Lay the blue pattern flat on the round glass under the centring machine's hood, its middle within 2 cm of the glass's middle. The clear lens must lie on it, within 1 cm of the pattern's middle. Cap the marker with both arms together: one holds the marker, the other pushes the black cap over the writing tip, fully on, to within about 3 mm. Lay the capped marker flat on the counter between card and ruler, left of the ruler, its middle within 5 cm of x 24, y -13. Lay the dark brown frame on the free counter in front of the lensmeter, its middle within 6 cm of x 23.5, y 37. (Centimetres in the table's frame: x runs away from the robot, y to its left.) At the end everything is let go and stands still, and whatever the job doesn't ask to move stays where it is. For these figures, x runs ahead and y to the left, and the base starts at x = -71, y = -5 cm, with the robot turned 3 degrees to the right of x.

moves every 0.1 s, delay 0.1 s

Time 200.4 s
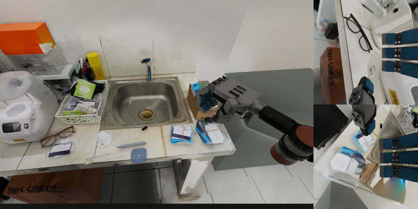C546 R547611346481598501511503401022e657600282 L331637312474588540456452576035e314568250 E500546

L551497509507509504500e505521514
L556492509509510503500e507523515
L556487507510509503500e509523515
L554482505511507502500e510523515
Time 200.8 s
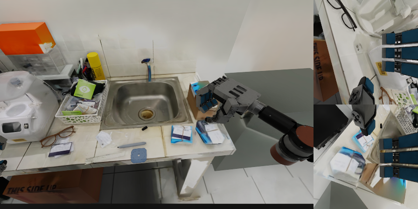C546 R547611346481598501511503401022e657600282 L355633316474579555470439574035e317578256 E500546

L550479503512506500500e511523515
L544477501512505500500e512521514
L537477499510503500500e511517513
L529480498508502498500e510515511
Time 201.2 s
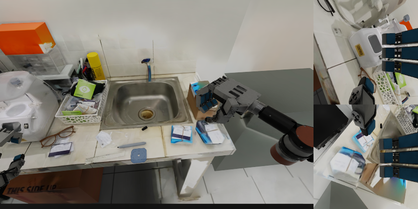C546 R547611346481598501511503401022e657600282 L374623317476568570476426563035e321586262 E500546

L520485498507501498500e508511507
L511491498504501499500e505507504
L504497499e501501502
hold
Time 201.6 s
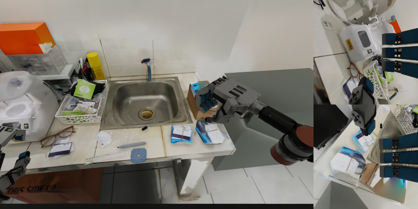C546 R547611346481598501511503401022e657600282 L379619316478563574475423559035e324590265 E500546

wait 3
L508504502e503505502
L528516507498503501500e512516507
L552529511495506502500e522528513
L571535512493508501500e533537516
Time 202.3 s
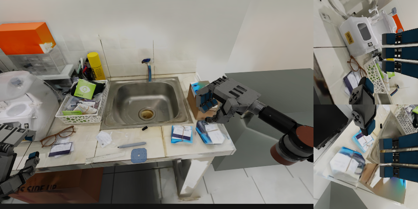C546 R547611346481598501511503401022e657600282 L396628320481567572481426564036e332599268 E500546

L586535509492510500500e541540515
L590529505492510500500e545538513
L586522501492510499500e545533510
L570513497494508498500e538524506
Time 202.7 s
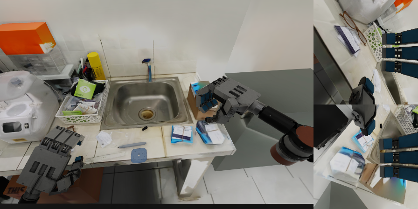C546 R547611346481598501511503401022e657600282 L430640322491575566491433574036e346611273 E500546

L543506497497504499500e524514503
L516502499e509505501
L502500500
hold
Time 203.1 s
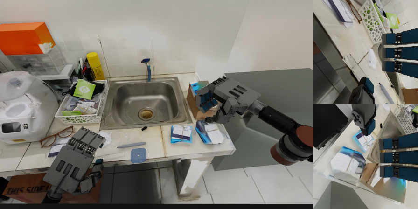C546 R547611346481598501511503401022e657600282 L440642321494576564493435576036e354617274 E500546

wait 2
L501500499
L501501499
L501502499
hold
L501501499
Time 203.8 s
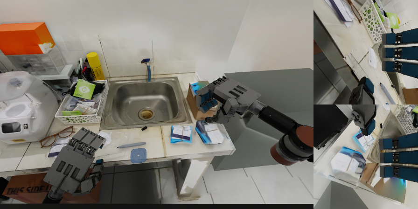C546 R547611346481598501511503401022e657600282 L441642321493576564493435576036e354617274 E500546

L500502500e504497507
L500502500e504497508
hold
L500502500
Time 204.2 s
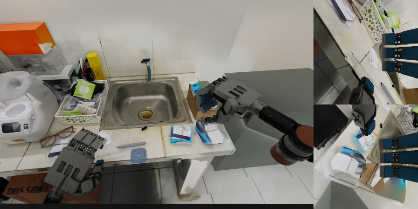C546 R547611346481598501511503401022e657600282 L441643321494576564493435576036e355616276 E500546

L500502500
L501502499
L501502499
L500500500
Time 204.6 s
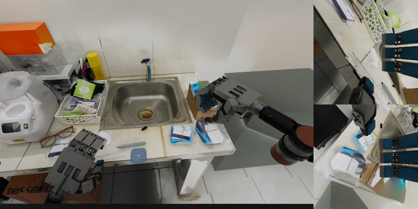C546 R547611346481598501511503401022e657600282 L441644321494576564493435576035e356617276 E500546

L500500500
hold
L500499499
L500498499
hold
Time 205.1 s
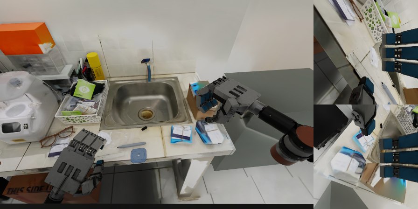C546 R547611346481598501511503401022e657600282 L441643320494576564493435576036e356617276 E500546

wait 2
L500500500
L500500501
L500500502
L500500503
L500500503
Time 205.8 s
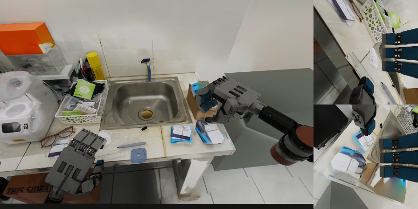C546 R547611346481598501511503401022e657600282 L441643321494576564493435576036e356617276 E500546

hold
L500500500
hold
hold
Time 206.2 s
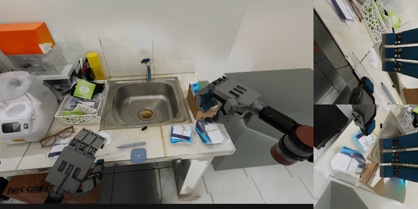C546 R547611346481598501511503401022e657600282 L441643321494576564493435576035e356616276 E500546

hold
L500500501
L500499502
L500499503
L500499503
L499499503
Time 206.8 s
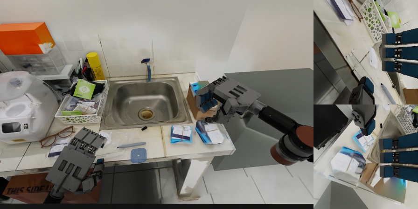C546 R547611346481598501511503401022e657600282 L441643322494576564493435576036e356616277 E500546

L499500503
Le504497507
L500500501e504496508
L501499502
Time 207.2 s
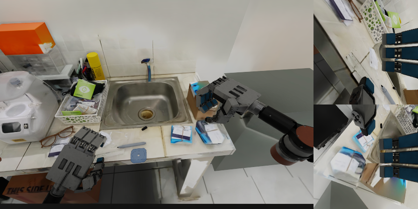C546 R547611346481598501511503401022e657600282 L440643323494576564493435576035e356615278 E500546

L500499503
L500500502
L500500502
hold
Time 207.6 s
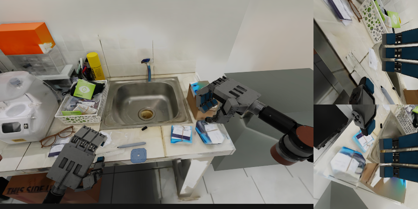C546 R547611346481598501511503401022e657600282 L440643324494576564493435576036e357615279 E500546

L500500501
L500500502
L500499503e504496507
L500499502e504496508
